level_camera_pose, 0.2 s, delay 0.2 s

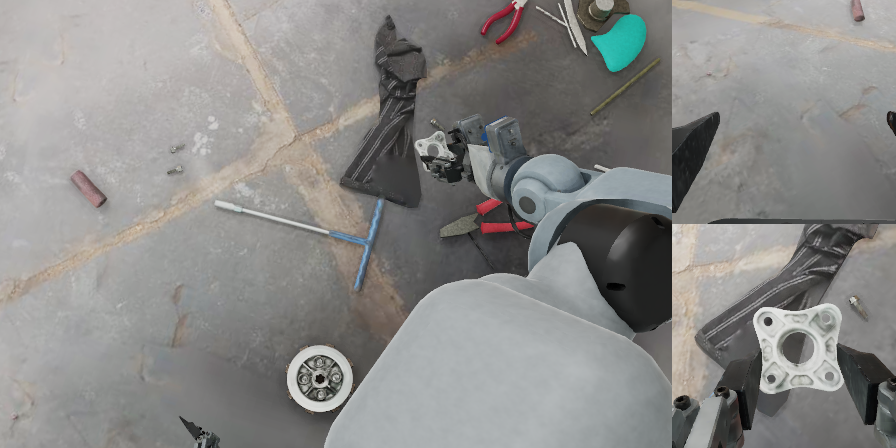R 170 1339 447, -41 80 44, 87 18 47, 49. L -258 1219 -23, -58 58 58, 70 -1 71, 101. Camera 1453, 0 97 24, 100 0 0
R542835362459580544587518547049 L436805244442558558570499571101

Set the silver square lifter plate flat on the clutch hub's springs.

R535835347445577534567516572037
